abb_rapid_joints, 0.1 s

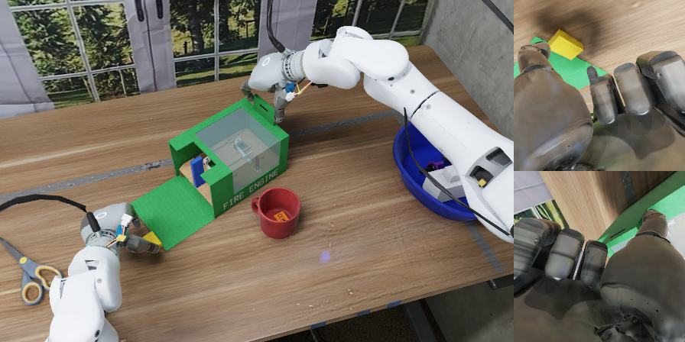R joints -3 -35 -44 -70 -53 25 37, 720 -163 156, 21 -24 -95, -90 -42 -9, 66, tips -66 -125 235, -64 -207 236, -23 -142 136, -2 -144 133, 17 -151 126. L joints 44 50 44 -120 37 45 -22, 541 163 39, 5 -12 -99, 92 40 0, 57, tips -84 130 221, -85 198 222, -45 148 126, -24 150 123, -4 157 116. Camera 39 67 852, 59 -17 -79, -28 -96 0
T_ROB_R: MoveAbsJ [-3.5,-35.2,-44.3,-70.4,-52.6,25.2,36.8], vmax, fine, tool0;
T_ROB_R: g_MoveTo 66.2;
T_ROB_R: Set_thumb [-65.5,-124.7,234.9];
T_ROB_R: Set_index [-63.6,-207.3,235.9];
T_ROB_R: Set_middle [-23.1,-142.5,136.3];
T_ROB_R: Set_ring [-2.1,-144.0,133.0];
T_ROB_R: Set_little [17.2,-150.7,125.6];
T_ROB_L: MoveAbsJ [43.7,50.2,43.9,-119.6,36.8,45.2,-21.5], vmax, fine, tool0;
T_ROB_L: g_MoveTo 57.1;
T_ROB_L: Set_thumb [-84.3,129.7,221.0];
T_ROB_L: Set_index [-84.8,198.2,222.1];
T_ROB_L: Set_middle [-45.0,148.2,125.8];
T_ROB_L: Set_ring [-23.9,150.1,123.3];
T_ROB_L: Set_little [-4.4,157.1,116.0];

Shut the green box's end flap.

T_ROB_R: g_MoveTo 22.0;
T_ROB_R: Set_thumb [-65.6,-124.6,234.9];
T_ROB_R: Set_index [-63.6,-207.2,235.9];
T_ROB_R: Set_middle [-23.1,-142.5,136.2];
T_ROB_L: MoveAbsJ [43.9,49.2,44.5,-117.9,36.8,44.3,-20.2], vmax, fine, tool0;
T_ROB_L: g_MoveTo 60.1;
T_ROB_L: Set_thumb [-84.2,129.8,221.0];
T_ROB_L: Set_index [-84.7,198.0,222.1];
T_ROB_L: Set_ring [-23.9,150.3,123.1];
